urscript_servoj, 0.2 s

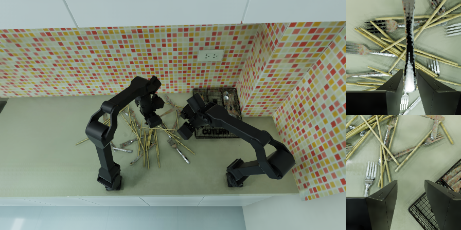R joints 37 75 52 -39 -4 -8, 244 -82 119, 33 34 -88, 72 -69 1, 35. L joints -29 108 88 -75 4 32, 284 113 103, -10 -2 -99, -87 -49 10, 14. Camera -192 -15 896, 54 1 -84, -2 -100 -3
servoj([0.6474, 1.3110, 0.9066, -0.6755, -0.0699, -0.1469]) # right
rq_move(151) # right
servoj([-0.4979, 1.8764, 1.5293, -1.3104, 0.0645, 0.5668]) # left
rq_move(214) # left

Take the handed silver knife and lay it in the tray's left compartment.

servoj([0.7011, 1.3776, 0.9429, -0.6608, -0.0766, -0.1596]) # right
rq_move(148) # right
servoj([-0.5469, 1.9885, 1.6899, -1.3546, -0.0026, 0.9685]) # left
rq_move(255) # left
